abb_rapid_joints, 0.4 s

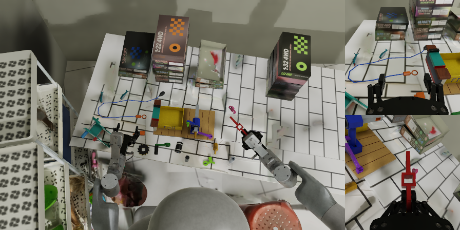R joints 12 82 -48 -115 42 5 -8, 454 -258 118, 80 38 -47, 58 -71 41, 8. L joints 22 8 -2 -121 -6 25 -8, 459 229 125, 96 -13 -27, -13 -99 0, 69. Camera 68 54 1236, 38 -1 -93, 2 -100 2
T_ROB_R: MoveAbsJ [12.0,81.9,-48.0,-115.5,42.3,4.8,-8.4], vmax, fine, tool0;
T_ROB_R: g_MoveTo 7.9;
T_ROB_L: MoveAbsJ [22.3,8.1,-2.4,-121.0,-5.7,24.6,-8.5], vmax, fine, tool0;
T_ROB_L: g_MoveTo 69.4;

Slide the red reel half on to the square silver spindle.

T_ROB_R: MoveAbsJ [16.5,73.5,-48.0,-111.1,30.1,6.2,-6.6], vmax, fine, tool0;
T_ROB_R: g_MoveTo 0.0;
